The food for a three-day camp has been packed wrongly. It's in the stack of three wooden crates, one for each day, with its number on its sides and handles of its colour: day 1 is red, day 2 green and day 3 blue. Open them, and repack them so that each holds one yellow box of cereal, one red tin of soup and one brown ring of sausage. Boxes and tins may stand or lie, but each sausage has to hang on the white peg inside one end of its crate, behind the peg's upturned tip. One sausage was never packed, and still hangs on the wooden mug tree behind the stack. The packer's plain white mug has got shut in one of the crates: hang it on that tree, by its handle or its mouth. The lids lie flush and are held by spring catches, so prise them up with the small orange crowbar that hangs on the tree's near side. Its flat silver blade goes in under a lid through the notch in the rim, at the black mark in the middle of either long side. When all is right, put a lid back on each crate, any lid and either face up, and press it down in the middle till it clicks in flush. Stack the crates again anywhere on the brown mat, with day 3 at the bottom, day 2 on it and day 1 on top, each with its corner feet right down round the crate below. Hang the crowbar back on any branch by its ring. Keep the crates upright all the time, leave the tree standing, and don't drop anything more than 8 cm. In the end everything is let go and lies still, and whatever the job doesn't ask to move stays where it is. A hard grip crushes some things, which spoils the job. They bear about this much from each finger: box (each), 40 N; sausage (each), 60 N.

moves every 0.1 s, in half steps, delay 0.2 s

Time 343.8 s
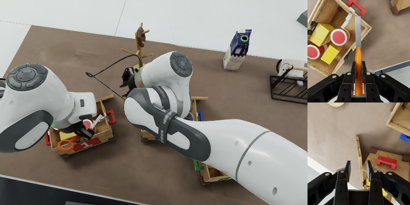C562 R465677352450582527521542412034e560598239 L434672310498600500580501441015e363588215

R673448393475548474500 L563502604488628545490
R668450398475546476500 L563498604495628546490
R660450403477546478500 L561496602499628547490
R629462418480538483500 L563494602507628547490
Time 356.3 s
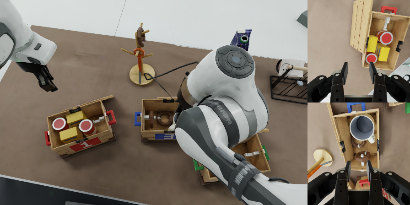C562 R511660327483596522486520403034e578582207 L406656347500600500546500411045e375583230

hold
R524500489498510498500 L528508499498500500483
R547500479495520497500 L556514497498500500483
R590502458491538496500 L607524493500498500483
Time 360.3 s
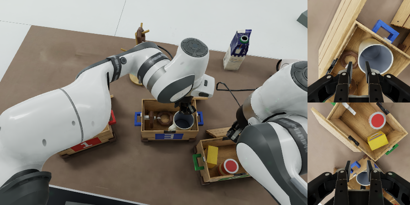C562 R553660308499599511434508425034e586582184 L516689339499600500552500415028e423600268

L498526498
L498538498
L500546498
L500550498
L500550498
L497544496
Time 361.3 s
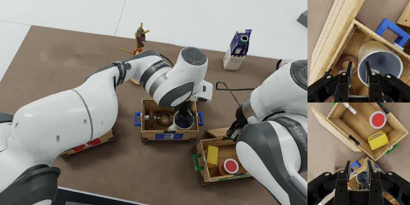C562 R553660308499599511434508425034e586582185 L516699339498600498552500415028e425602270

L495506497
L495506497
L495506497
L495504495
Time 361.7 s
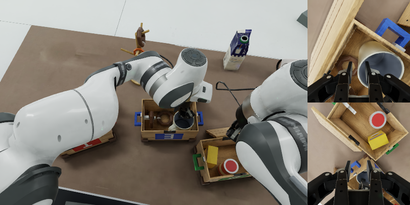C562 R553660308499599511434508425034e586582185 L517700339498600499552500415028e425602270

L493500495
L493494495
L493492495
L495492497
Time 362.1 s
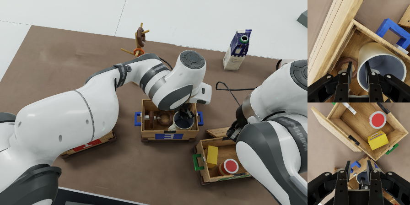C562 R553660308499599511434508425034e586582185 L517702339499600499552500415028e425602270

L498494498
hold
hold
L500504502
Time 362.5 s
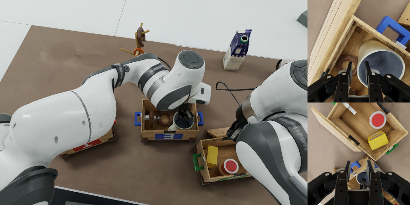C562 R553660308499599511434508425034e586582185 L516700338499600500552500415028e424601269

L502504502
L502502502
L502502502
L502502502
L502502502
L502502502
L502502502
L502502502500500498472
L502502502500500498472
L502502502500500500473
L502502500500500500487
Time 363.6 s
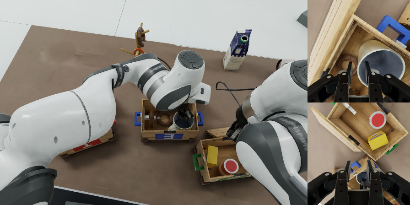C562 R553660308499599511434508425034e586582185 L516700338499600500552500415021e424601269

L500504500498500500495
L500504500498500500495
L500504500498500500495
L500504500
L500504500
L500504500
L500504500
L500504500
L500504500
L500504500
L500504500
L500504500
L500504500
L500488500
L500472500
L500442500
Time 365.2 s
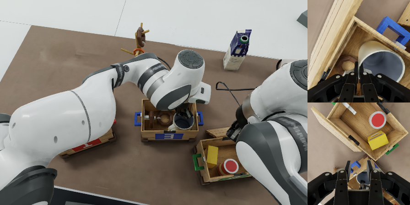C562 R553660308499599511434508425034e586582185 L516700338500600500552500415005e424601269

L500412500
L504384499
L506362497
L503346493
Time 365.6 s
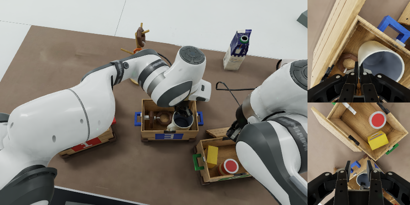C562 R553660308499599511434508425034e586582185 L515696339498600498553500415005e423601269

L502336491503500493496
L530328496499480486496
L561324500494460479496
L591332517486430468496
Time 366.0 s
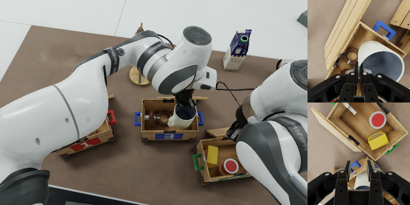C562 R553660308499599511434508425034e586582185 L516679340498600499554500416005e422600268

L612344533480412461496
L603380569474396458496
L587408601470386459496
L544434632466384462496
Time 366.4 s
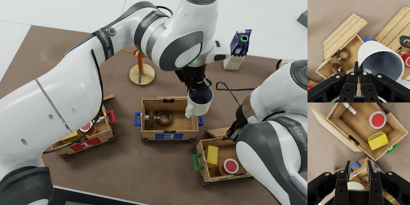C562 R553660308499599511434508425034e586582185 L525657343512599495579487440005e424603271

L511444649464386462496
L475444654467396466496
L454440652471404467496
L436442643474412470496
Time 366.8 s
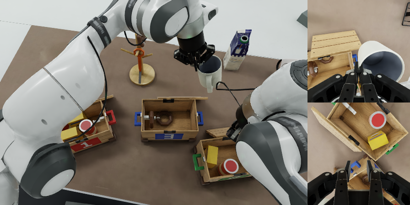C562 R553660308499599511434508425034e586582185 L529652362532594492594467497005e427613282

L426446635476418472496
L418456624479424474496
L411464619481428475496
L404474613481430475496
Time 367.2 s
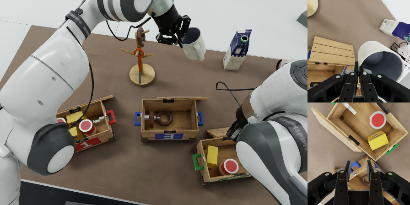C562 R553660308499599511434508425034e586582185 L516649386546589497580460544005e421617291

L396484606481432477496
L391496597481436477496
L385502588481438477496
L382504582481440477496
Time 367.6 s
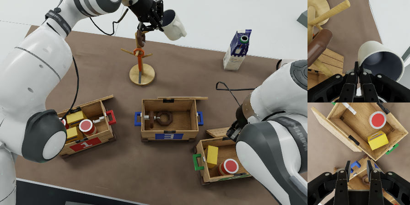C562 R553660308499599511434508425034e586582185 L498651406553584506556460573005e413618295

L377506577483440477496
L396508551486448480496
L413514523489458484496
L450512483492472489496
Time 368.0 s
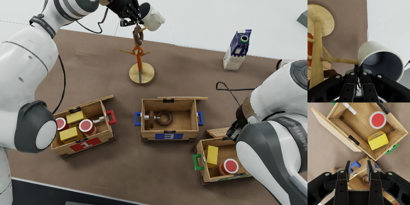C562 R553660308499599511434508425034e586582185 L479658423558580515527464589005e406617298

L477508454497484493496
L494492448499490494496
L499480451501494496496
L500478457
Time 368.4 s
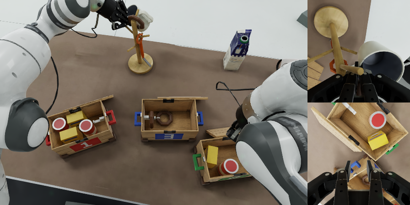C562 R553660308499599511434508425034e586582185 L470664426559578520513467593005e402614297

L499480465
L502480469
L502482471
L503482473
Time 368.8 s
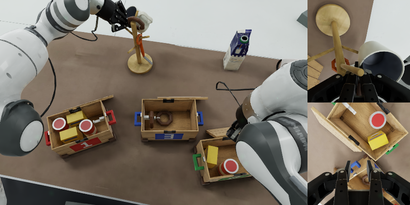C562 R553660308499599511434508425034e586582185 L469664424560578521511467594005e402610294

L500484478
L499490486
L499496494
hold
